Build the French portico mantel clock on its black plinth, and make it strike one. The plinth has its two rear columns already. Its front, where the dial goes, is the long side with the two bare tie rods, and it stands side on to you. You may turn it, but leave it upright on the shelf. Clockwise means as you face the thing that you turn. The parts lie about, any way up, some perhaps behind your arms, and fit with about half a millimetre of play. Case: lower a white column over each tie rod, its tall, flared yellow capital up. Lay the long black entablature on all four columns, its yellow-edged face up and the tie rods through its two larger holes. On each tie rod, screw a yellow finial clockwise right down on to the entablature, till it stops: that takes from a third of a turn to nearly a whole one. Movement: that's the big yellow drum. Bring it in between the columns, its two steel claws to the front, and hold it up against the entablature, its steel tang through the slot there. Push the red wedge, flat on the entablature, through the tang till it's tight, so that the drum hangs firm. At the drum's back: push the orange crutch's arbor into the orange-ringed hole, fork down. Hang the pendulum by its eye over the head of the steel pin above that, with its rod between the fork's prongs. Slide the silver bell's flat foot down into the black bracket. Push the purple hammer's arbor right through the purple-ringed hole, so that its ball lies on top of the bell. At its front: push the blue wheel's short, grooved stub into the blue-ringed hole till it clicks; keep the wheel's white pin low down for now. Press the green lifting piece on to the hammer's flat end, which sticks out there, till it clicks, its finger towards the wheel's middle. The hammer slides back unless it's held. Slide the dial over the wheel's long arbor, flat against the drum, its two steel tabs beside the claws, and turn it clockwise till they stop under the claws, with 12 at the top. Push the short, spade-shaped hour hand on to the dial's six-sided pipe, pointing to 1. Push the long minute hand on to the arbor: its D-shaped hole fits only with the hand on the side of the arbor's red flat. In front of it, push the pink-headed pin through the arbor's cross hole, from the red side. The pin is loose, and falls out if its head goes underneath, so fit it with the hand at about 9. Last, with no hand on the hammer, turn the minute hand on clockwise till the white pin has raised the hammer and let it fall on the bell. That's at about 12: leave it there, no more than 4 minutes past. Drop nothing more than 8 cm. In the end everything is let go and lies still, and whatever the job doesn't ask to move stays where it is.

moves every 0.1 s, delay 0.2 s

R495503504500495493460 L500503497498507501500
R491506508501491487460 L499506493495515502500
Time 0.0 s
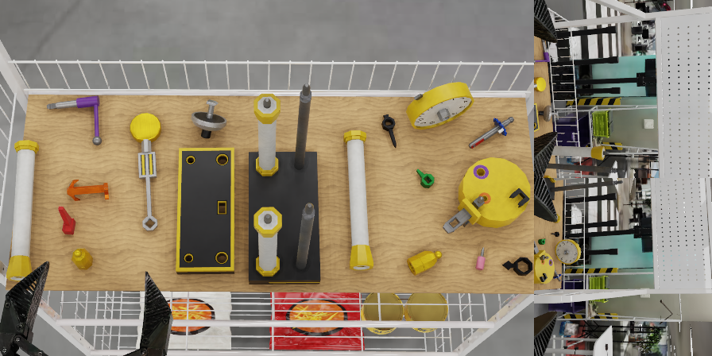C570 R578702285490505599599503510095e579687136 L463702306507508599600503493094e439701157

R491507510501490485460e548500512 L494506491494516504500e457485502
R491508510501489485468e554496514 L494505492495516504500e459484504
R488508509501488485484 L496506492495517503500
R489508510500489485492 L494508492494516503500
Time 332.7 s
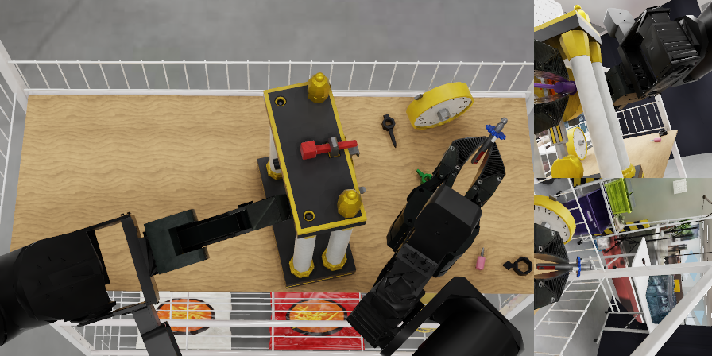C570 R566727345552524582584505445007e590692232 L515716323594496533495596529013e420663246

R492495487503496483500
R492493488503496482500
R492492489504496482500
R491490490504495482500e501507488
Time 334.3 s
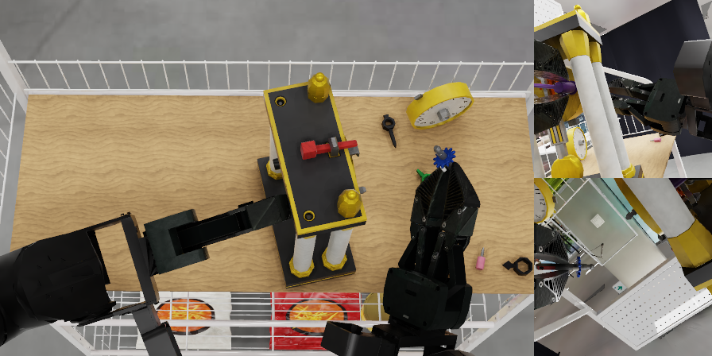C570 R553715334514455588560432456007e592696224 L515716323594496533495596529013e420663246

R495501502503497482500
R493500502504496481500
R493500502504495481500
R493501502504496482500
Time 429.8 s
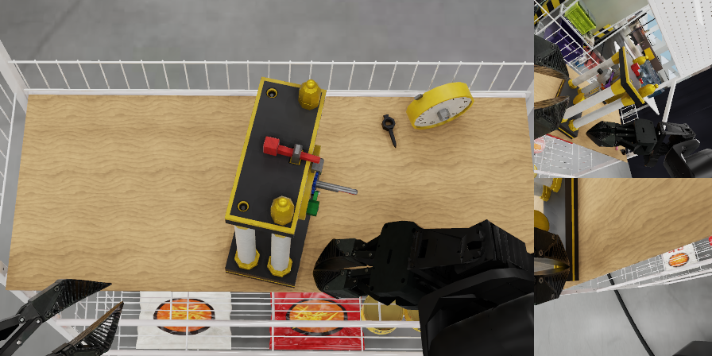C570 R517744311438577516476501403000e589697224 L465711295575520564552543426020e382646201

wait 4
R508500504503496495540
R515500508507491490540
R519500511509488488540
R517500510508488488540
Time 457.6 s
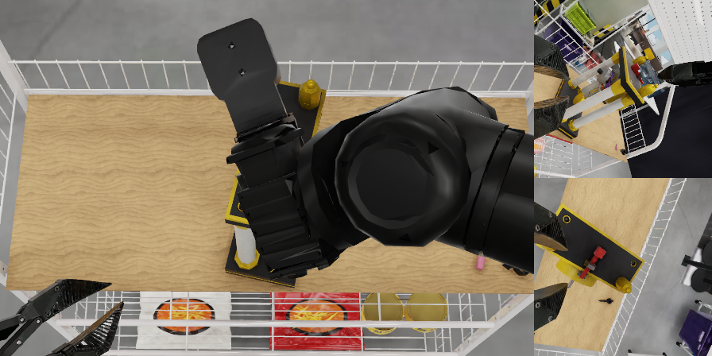C570 R513687320507590543591477534038e579608259 L465711295575520564552543426020e382646201

R522519497493489495500
R521515501494493496500
R521516500494492496500
R525520499493488494500
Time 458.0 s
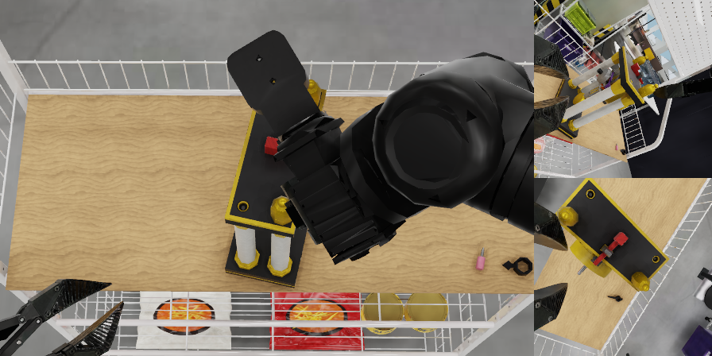C570 R521694319508593536584475548038e581612260 L465711295575520564552543426020e382646201

R518515498495493496500
R517514499495493496500e499514503
R524519498493488494500e498516504
R517516497494492497500
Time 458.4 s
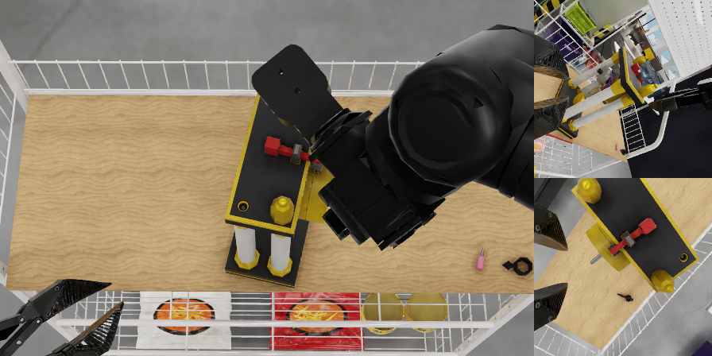C570 R530700319510595530575473561038e581616261 L465711295575520564552543426020e382646201

R515515497494492497500
R523520498492489495500
R516516496494493496500e497500501
R514515495494492497500e499494499
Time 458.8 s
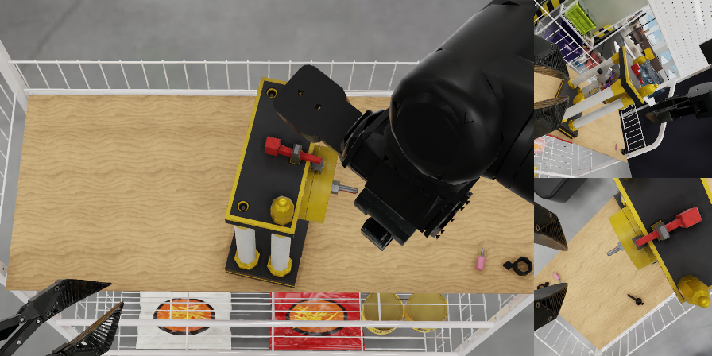C570 R539708319514596523562474574038e580620262 L465711295575520564552543426020e382646201

R526517499493488493500
R520514497495492495500
R518516495495491496500
R525521497493488494500e500490498
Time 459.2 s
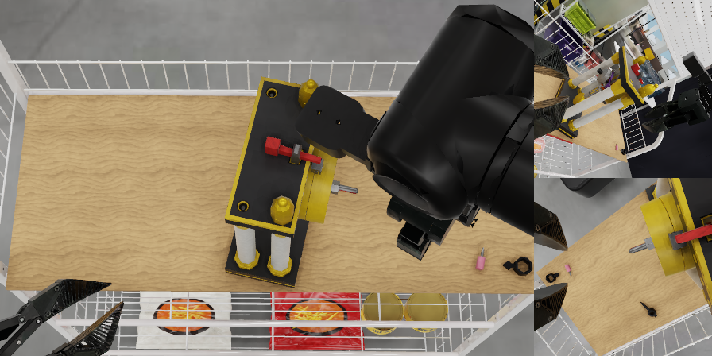C570 R547714318517597516550477584038e580620263 L465711295575520564552543426020e382646201

R521516496494492495500e496489499
R524513499495491494500
R528518499494488493500
R520516496495492495500
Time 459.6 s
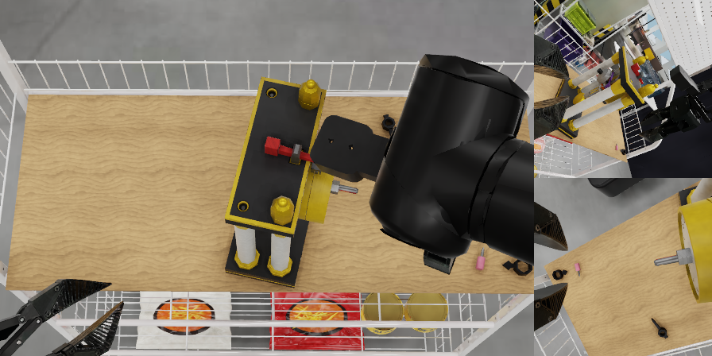C570 R554721317521597510536482592038e580618262 L465711295575520564552543426020e382646201

R521515497494492495500
R525519499493488494500
R521515497495491495500
R519514496495492495500e506510501
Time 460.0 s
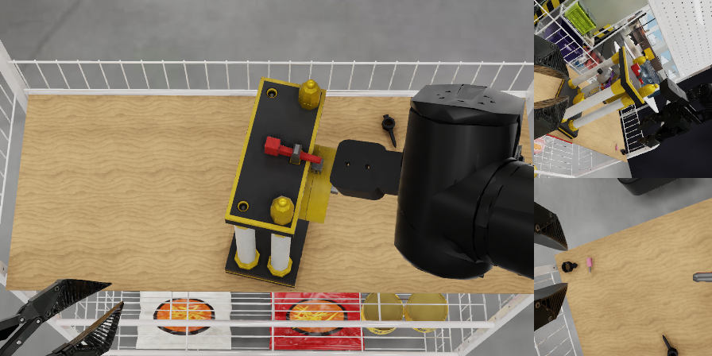C570 R563728317528596506521488597038e580619262 L465711295575520564552543426020e382646201

R519515498494491495500e506513501
R517519494494493497500
R512511498497496498500
R510509499498498498500
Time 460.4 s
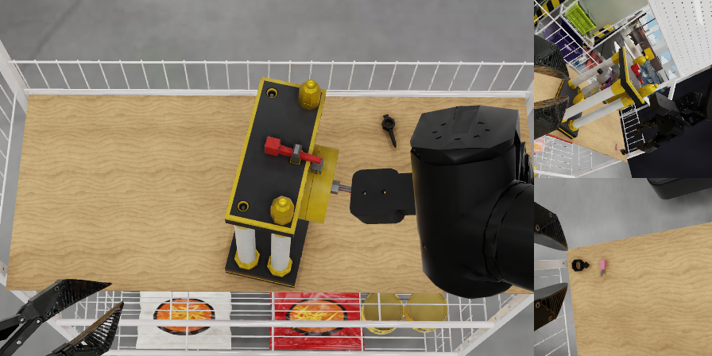C570 R571734316534594502507495600038e581622263 L465711295575520564552543426020e382646201

R508510500
R507510499499498499500
R506508501e508511500
R506507500e508512500
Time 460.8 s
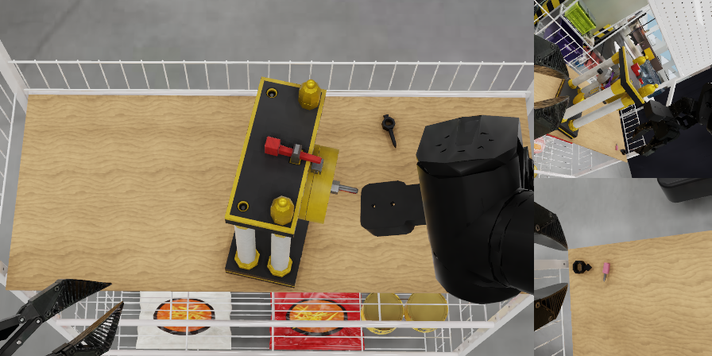C570 R574738315536593501503498600038e581624263 L465711295575520564552543426020e382646201

R503508497499500500500
R503507500
R505507500499499499500
R504505500
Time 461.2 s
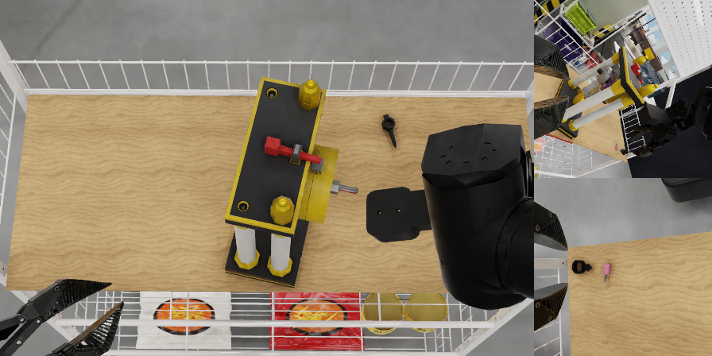C570 R576741315537593501501498600038e583627263 L465711295575520564552543426020e382646201

R502502500e505505499
Re505504499
R499502499
hold
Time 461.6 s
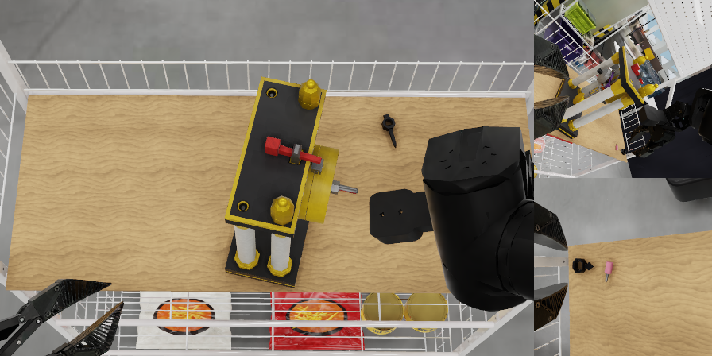C570 R578742316538593501500499600038e584629263 L465711295575520564552543426020e382646201

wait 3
R502509500500502501500
R504518500500505501500
R507520499500504500500
R507518499
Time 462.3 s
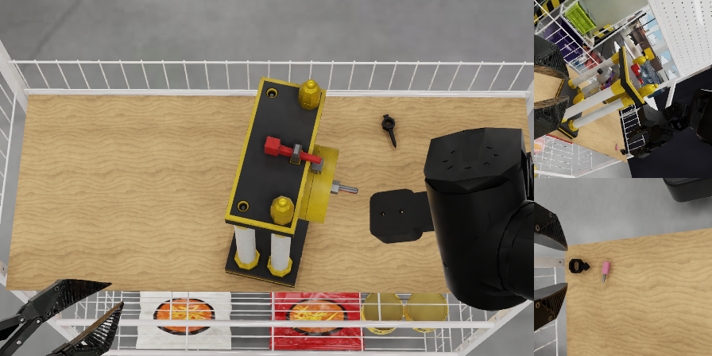C570 R578744316537593500502499600038e584631263 L465711295575520564552543426020e382646201

R505512500
R505509500e506511498
R504505501e506509498
R502505498
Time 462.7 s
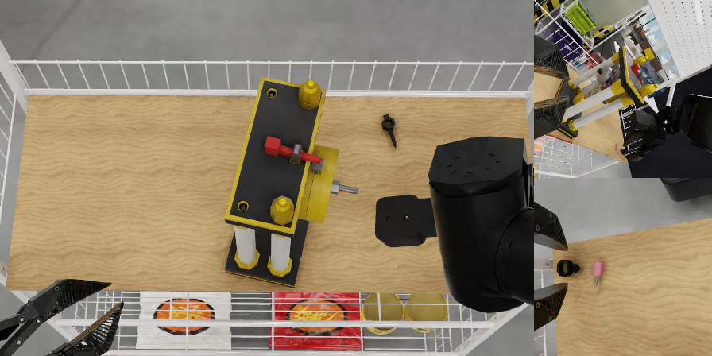C570 R580751315537593499504499600038e584636263 L465711295575520564552543426020e382646201

R501502500
R501502500
R501501500500500500462
R501500501501500500462
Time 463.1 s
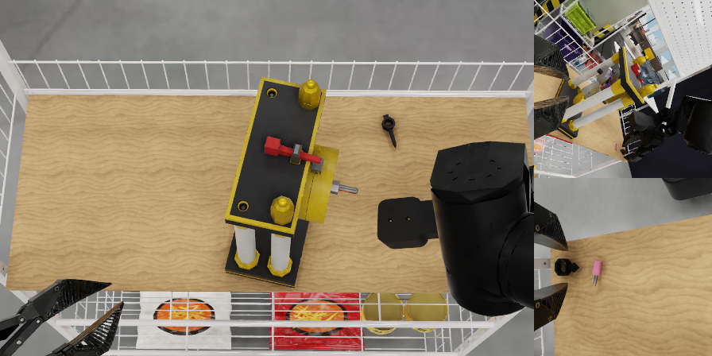C570 R581752315537593499505499600038e585638263 L465711295575520564552543426020e382646201

R501500500500500500473
R502499500500500500481
R502499500500500500481
R502498500500500500481
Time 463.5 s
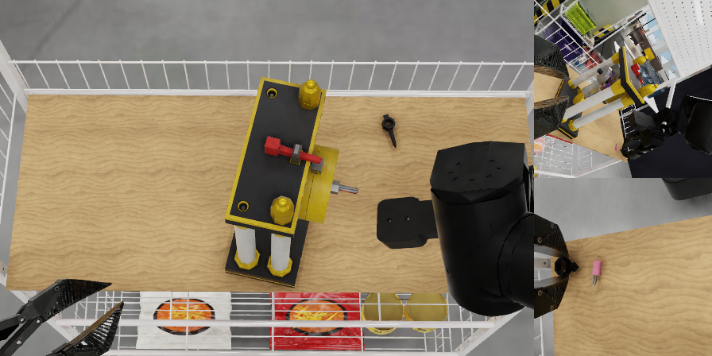C570 R581752315537593499504499600020e585638263 L465711295575520564552543426020e382646201

R500495500
R498490500
R495482501
R493476501
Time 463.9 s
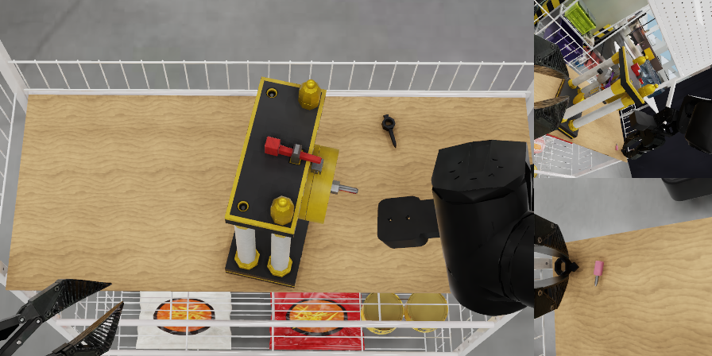C570 R580751315537593499504499600020e585637263 L465711295575520564552543426020e382646201

R496484502e505493499
R499495501e505500499
R500501497
hold
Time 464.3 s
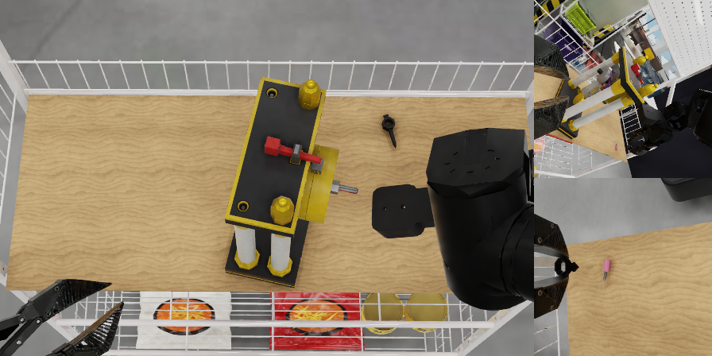C570 R578744316537593499504499600020e586633263 L465711295575520564552543426020e382646201

hold
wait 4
R498489501501501502490
R495479502500502505490
R489480505500505511490
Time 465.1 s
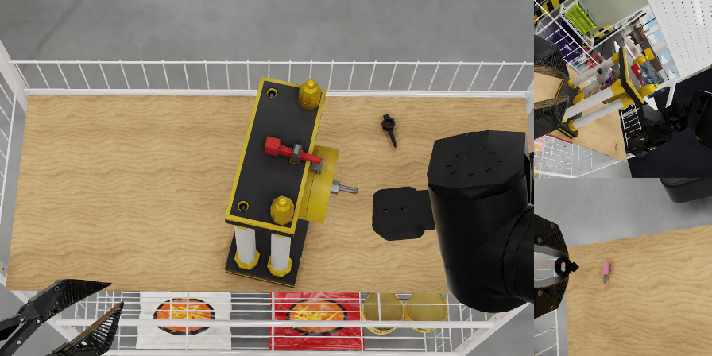C570 R578744315536593499505499600020e587633262 L465711295575520564552543426020e382646201

R485487504500507516490
R484490503500507518490
R483490505500507518490
R482490505500507517490
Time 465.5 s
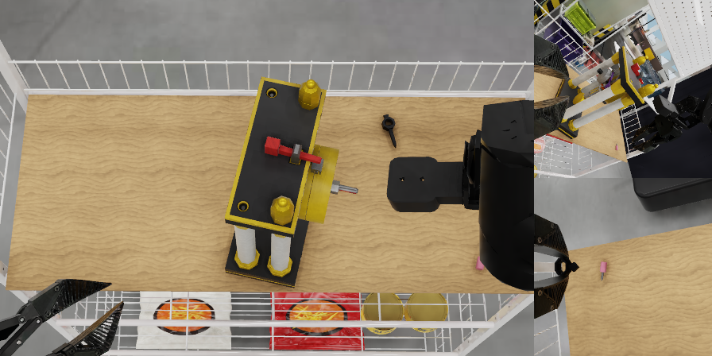C570 R574737316519598496512502599020e594629260 L465711295575520564552543426020e382646201

R484491504500507517490
R484492504500507517490
R485492504500508517490
R483492504499507518490e518514490
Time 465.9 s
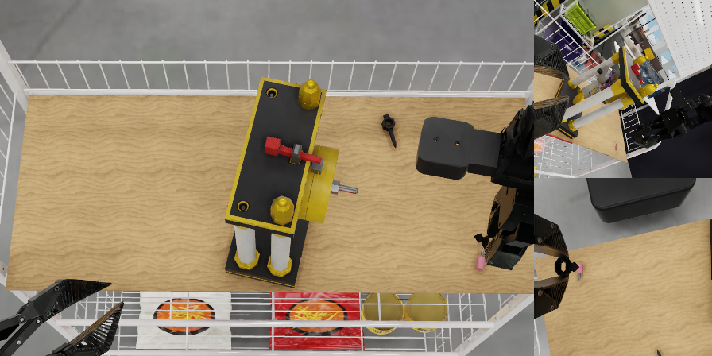C570 R566733317493600494521507597020e603630256 L465711295575520564552543426020e382646201

R485492504499507518490e517515490
R484493504500508517490
R484492504500508517490
R484492504499507517490
